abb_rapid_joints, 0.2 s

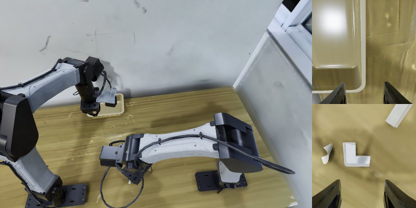R joints 80 107 73 -58 0 32, 56 12 52, 0 -3 -100, 74 -67 2, 48. L joints -22 105 82 -67 0 64, 311 187 97, -1 1 -100, -100 -7 1, 41. Camera -79 3 729, 54 -11 -84, -10 -99 6
T_ROB_R: MoveAbsJ [80.3,106.5,73.2,-58.1,0.2,32.3], vmax, fine, tool0;
T_ROB_R: g_MoveTo 47.7;
T_ROB_L: MoveAbsJ [-21.8,105.3,81.8,-67.3,-0.4,64.4], vmax, fine, tool0;
T_ROB_L: g_MoveTo 40.9;

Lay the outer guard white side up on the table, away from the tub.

T_ROB_R: MoveAbsJ [80.9,107.8,72.1,-56.0,-0.1,33.1], vmax, fine, tool0;
T_ROB_R: g_MoveTo 47.3;
T_ROB_L: MoveAbsJ [-22.2,105.6,81.0,-66.6,-0.1,65.1], vmax, fine, tool0;
T_ROB_L: g_MoveTo 40.0;
